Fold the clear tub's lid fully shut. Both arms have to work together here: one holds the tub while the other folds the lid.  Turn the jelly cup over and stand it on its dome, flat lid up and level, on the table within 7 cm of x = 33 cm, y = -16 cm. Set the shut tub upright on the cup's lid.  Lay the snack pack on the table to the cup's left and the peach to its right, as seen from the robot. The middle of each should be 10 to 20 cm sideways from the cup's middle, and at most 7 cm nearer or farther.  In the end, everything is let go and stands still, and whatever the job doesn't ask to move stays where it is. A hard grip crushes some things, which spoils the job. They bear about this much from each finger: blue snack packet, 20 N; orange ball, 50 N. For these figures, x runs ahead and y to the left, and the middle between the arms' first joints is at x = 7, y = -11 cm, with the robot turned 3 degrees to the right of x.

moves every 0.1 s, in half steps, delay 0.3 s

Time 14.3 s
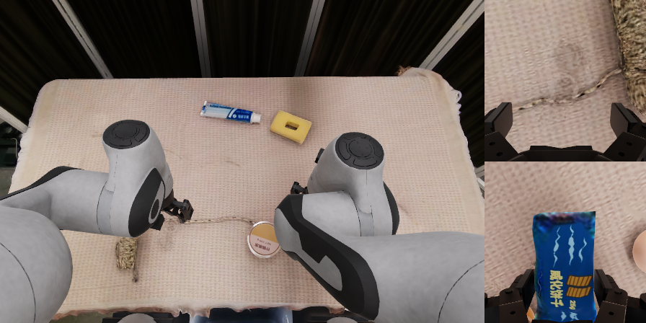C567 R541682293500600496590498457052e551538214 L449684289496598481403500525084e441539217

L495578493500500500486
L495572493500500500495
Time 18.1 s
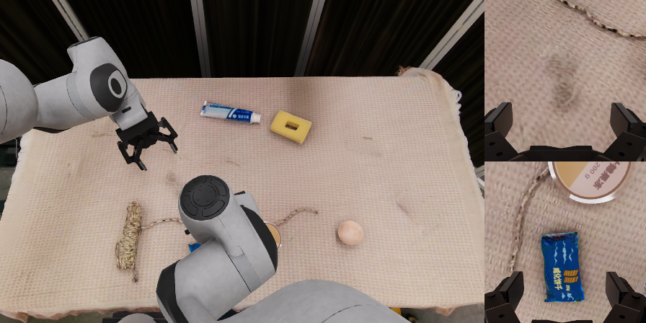C567 R490682276498600494530495405081e542539213 L441688328530583453415501447084e419557266

R633502518492520498500
R632502514492520498500
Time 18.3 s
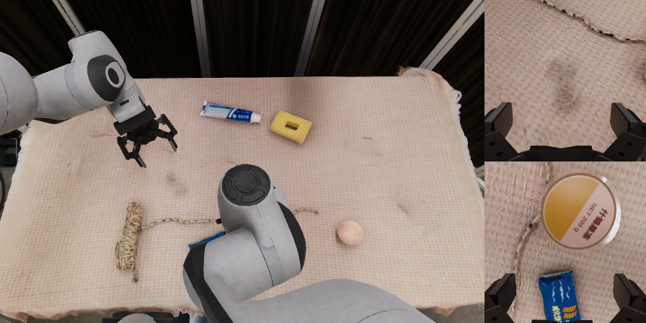C567 R501682278498600493524493403085e543539210 L441688329530582451415501448084e418559267

R632500512492520498500
R634500504495520497500
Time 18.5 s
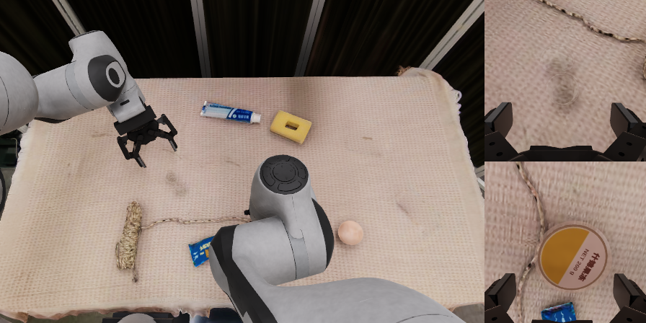C567 R514683280498600491516491402085e544539208 L441688328530582451414500448084e418559267

R635502500493520496500
R633502498493520496500
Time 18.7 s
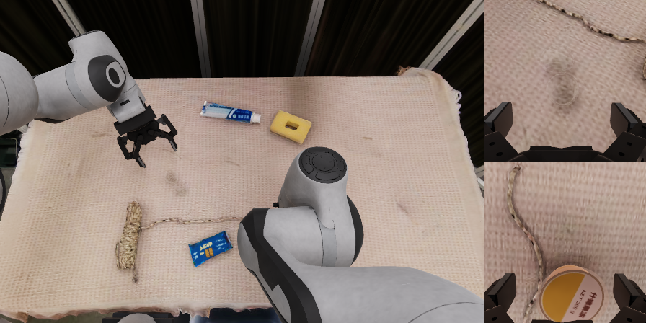C567 R528683282497599488508488401085e545539207 L441688328530582451414501448084e418559267

R631502497493520496500
R603502495495514497500
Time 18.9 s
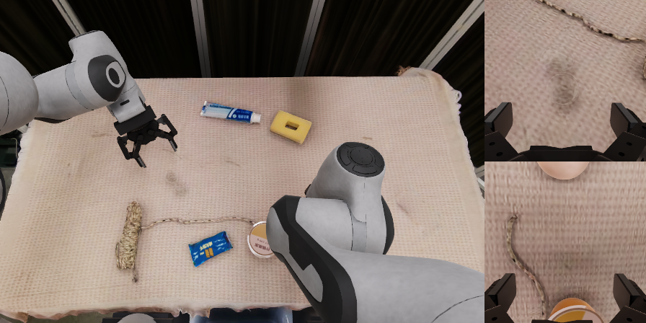C567 R542683282497599486500486401085e546539207 L441688328530582451414501448084e418559267

R577502494495510497500
R533500499
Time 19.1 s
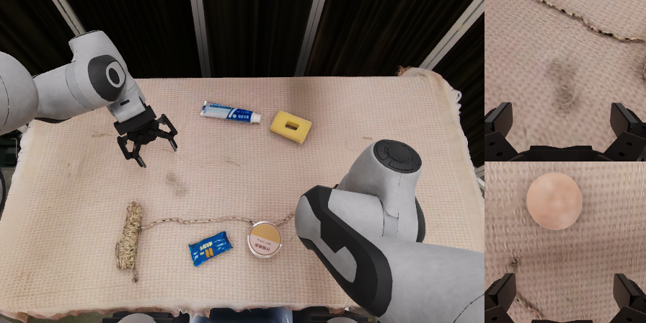C567 R559683281497599484490483402085e547539210 L441688328530582451414501448084e418559267

R515500499
hold
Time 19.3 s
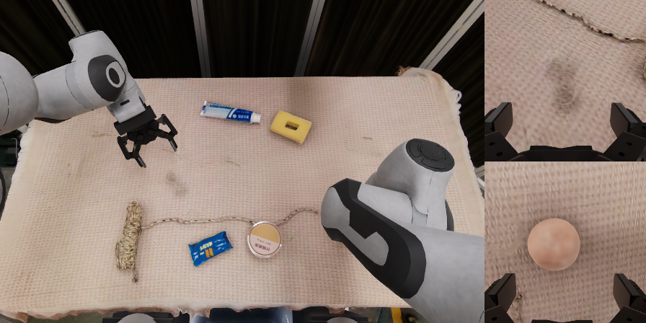C567 R566683281497598482487482403085e548538211 L441688328530582451414501448084e418559267

hold
hold
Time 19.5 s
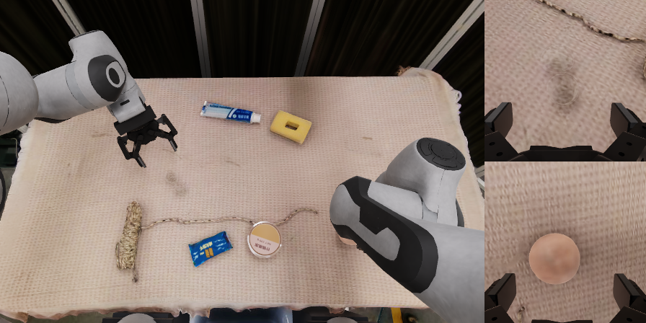C567 R569683281497598482485481403085e549538212 L441688328530582451414501448084e418559267

hold
R502518500 L500508500491500494466
R502534500 L500518500484500488466
R503556503 L499540504466500478469
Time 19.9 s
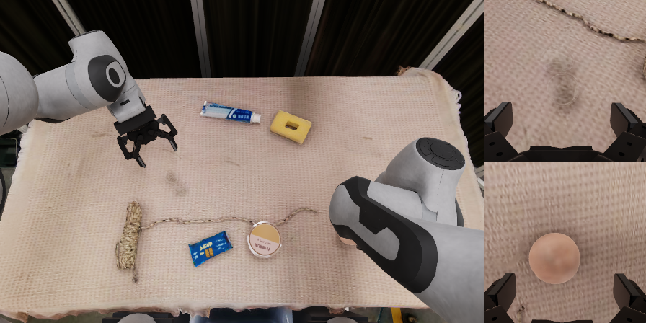C567 R569683281497598482485481403085e549538212 L441688328530582451414501448084e418559267

R503564503 L497554503455502472478
R502562502 L500552502456502474487
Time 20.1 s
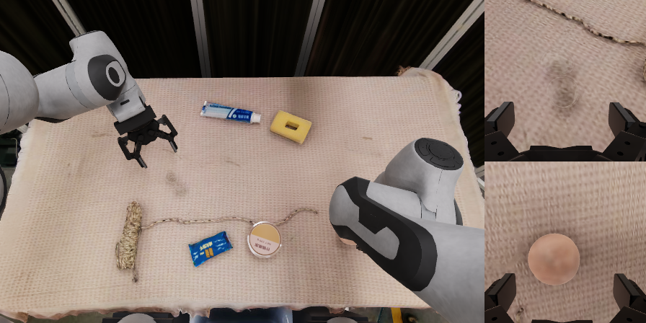C567 R569685280497598481485481403085e550538214 L441688328532579448414501448077e417561269

R502554502 L501546504467502481500
R503530505 L508524491483502492500
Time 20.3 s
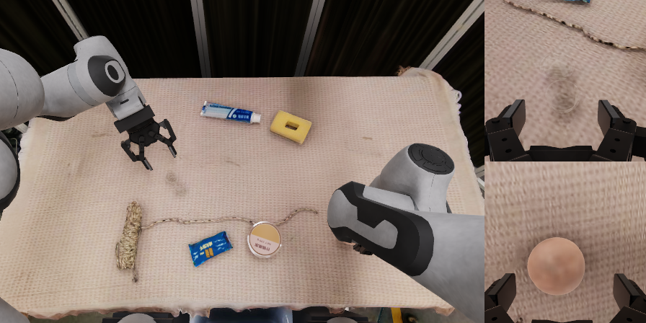C567 R569691280497598481485481403085e554539222 L442692327538568438414501448058e414570276

R502516502 L511520488
R502502502502500498460 L509518486
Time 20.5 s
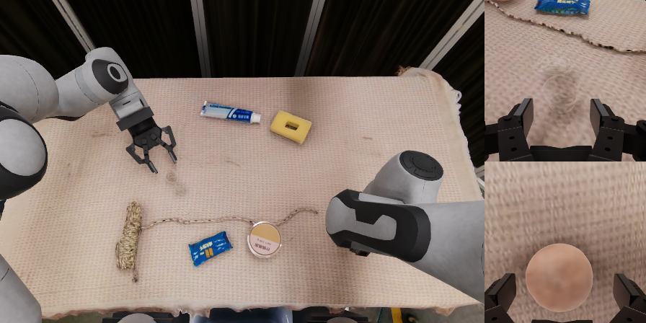C567 R569698280497598481485481403085e559540231 L442700326544552427414501449050e410585285

R502502500502500498460 L505512487
R500500500502500500460 L501506496500498500460
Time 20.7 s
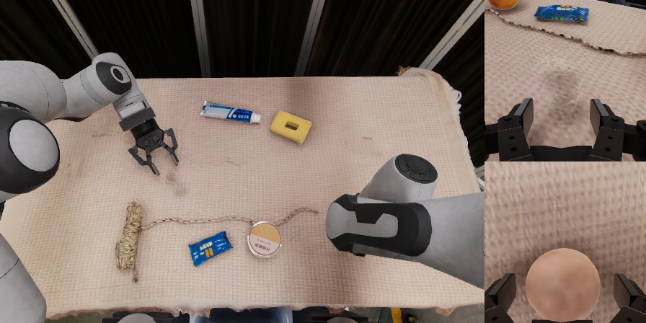C567 R569700281497598481485481403085e561541234 L443702326544550425414501449050e410589287

R500500500500500500460 L498502500500500500460
R500500500500500500460 L498500500500500500460
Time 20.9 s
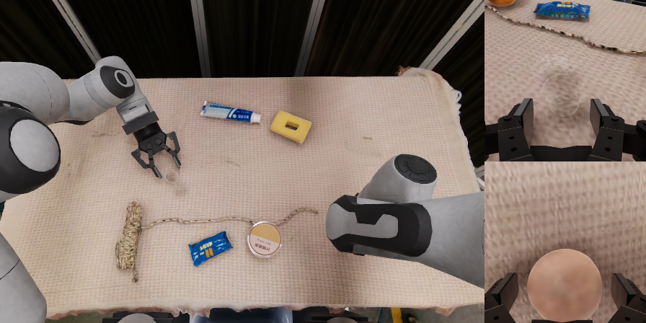C567 R569700281498598482485481403077e561541234 L444703324544550425414501449050e410588287

R500500500500500500460 L498500500500500500462
R500486500500500500460 L498502500500500500467
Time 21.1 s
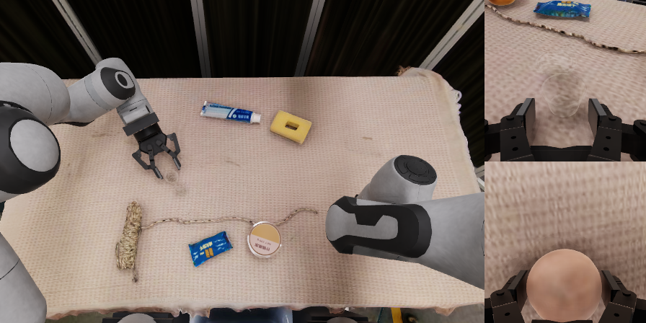C567 R569700281498598482485482403053e561541234 L444703324545550426414501449038e410588287

R500470500500500500460 L498502500500500500467
R500448500 L498494500500500500467
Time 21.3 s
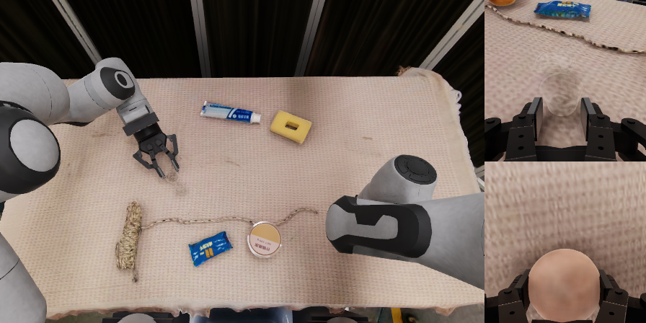C567 R569700281498598482485482403053e561541234 L444703324545550426414501449033e410588287

R497438497 L498486500
R497462497 L500452500
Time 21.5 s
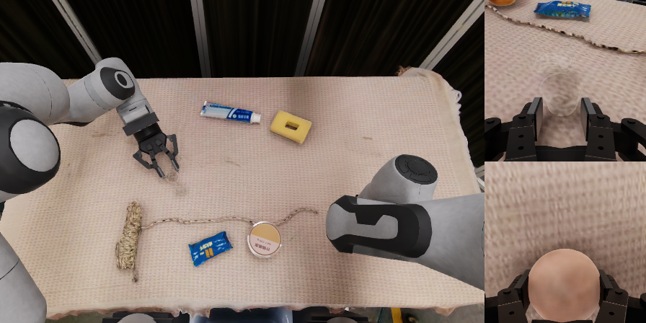C567 R569698281498598482485482403053e559540231 L444703324545550426414501449033e410588287

R497488497 L500424498
R498506498 L500426498
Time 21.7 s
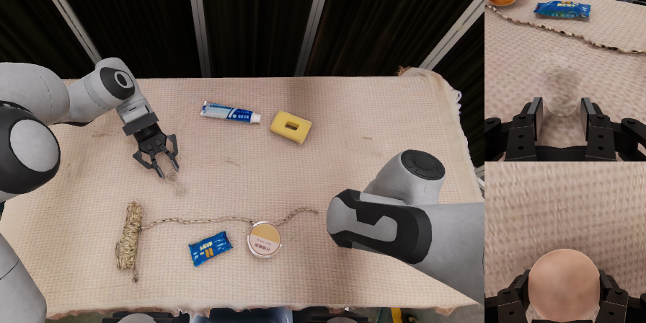C567 R569694281498598482485482403053e556539226 L444703324545550426414501449033e410588286

L500448498
L503484497
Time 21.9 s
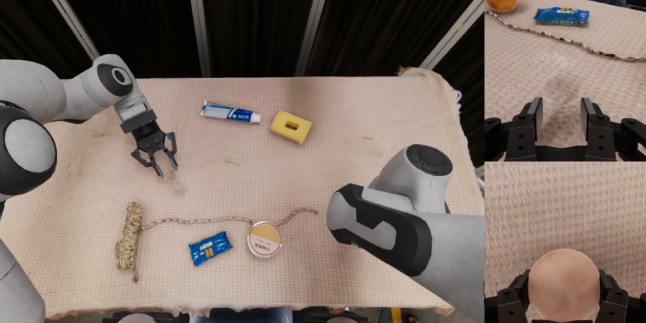C567 R569690281498598482485482403053e553538221 L444697324544550425414501449033e410585285

L502496498
hold
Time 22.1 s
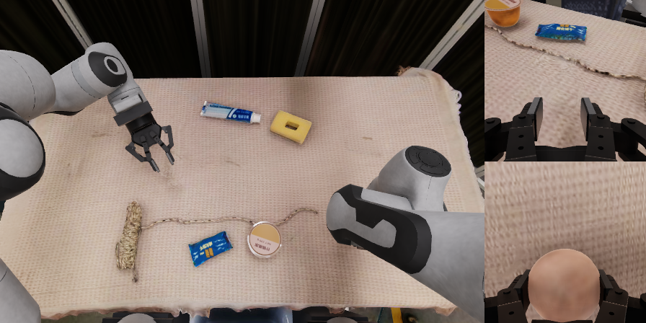C567 R569691281498598482485482403053e553538221 L443689324544550426414501449033e411580282

hold
hold
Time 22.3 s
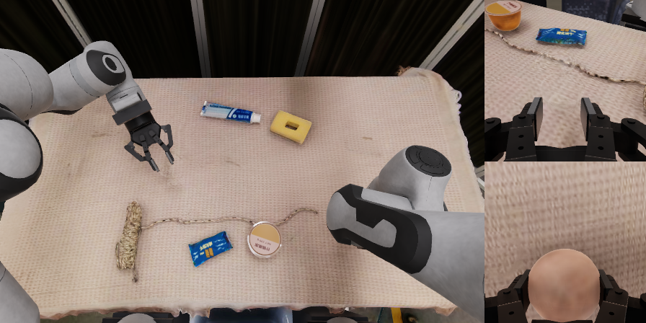C567 R569691281498598482485482403053e553538221 L444688324544550425414501449033e411579282

hold
R485502501 L513498495503494503490
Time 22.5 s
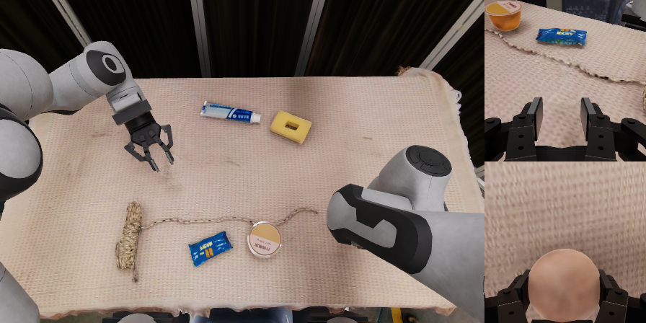C567 R569690281498598482485482403053e553538221 L443688324544550425414501449033e411579282

R471502502 L525496487505488503490
R434508504 L556492465509472506490
R409512505 L575488453509460508490
